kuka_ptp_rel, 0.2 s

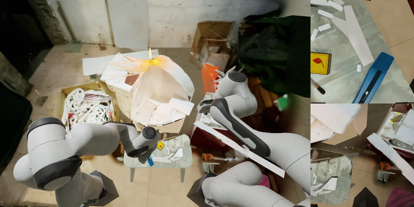R joints -26 -42 -16 -148 -10 107 56, 332 -323 386, 0 2 -100, 14 -99 -2, 78. L joints -8 0 5 -154 1 155 101, 203 18 133, 1 0 -100, -88 47 -1, 58. Camera -103 -10 1154, 53 0 -85, 1 -100 1

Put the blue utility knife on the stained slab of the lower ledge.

R: PTP_REL {A1 -3.23, A2 -0.35, A3 -1.94, A4 2.26, A5 -1.59, A6 -2.16, A7 0.45}
L: PTP_REL {A1 3.82, A2 3.03, A3 0.28, A4 -1.72, A5 -1.96, A6 4.81, A7 16.94}
L: GRIP(58.4)
